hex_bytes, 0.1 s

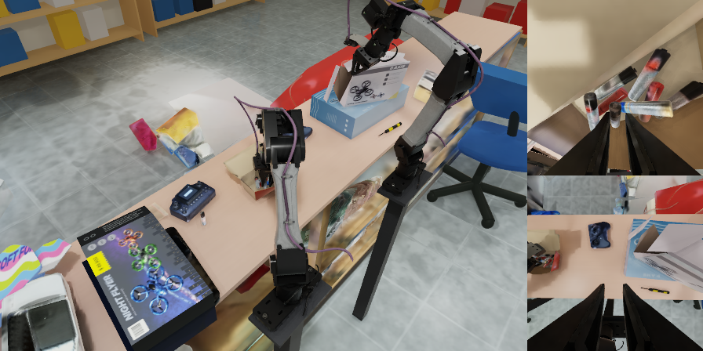R 315 553 1166, -35 88 31, 68 2 74, 23. L 10 833 906, -11 99 -9, 98 12 15, 20. Camera 857, 0 66 75, 100 0 0

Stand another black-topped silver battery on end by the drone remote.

800800800800800800BDF8008077F9800800800C95
